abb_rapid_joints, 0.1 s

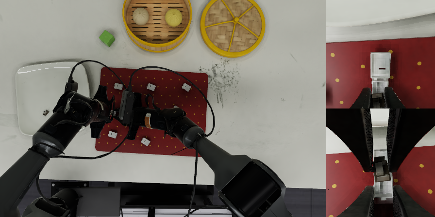R joints 44 129 -69 -64 -36 37, 279 152 16, 9 85 -52, 99 -10 -1, 15. L joints -25 100 -60 0 55 -107, 280 179 47, -2 0 -100, 100 -9 -2, 10. Camera 267 6 696, 5 0 -100, 3 -100 1
T_ROB_R: MoveAbsJ [43.7,128.7,-69.2,-64.4,-35.9,36.8], vmax, fine, tool0;
T_ROB_R: g_MoveTo 14.6;
T_ROB_L: MoveAbsJ [-24.6,99.6,-59.9,-0.2,54.8,-107.5], vmax, fine, tool0;
T_ROB_L: g_MoveTo 10.0;

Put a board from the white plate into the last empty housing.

T_ROB_R: g_MoveTo 5.9;
T_ROB_L: MoveAbsJ [-25.1,99.5,-59.7,0.5,54.3,-105.4], vmax, fine, tool0;
T_ROB_L: g_MoveTo 0.0;
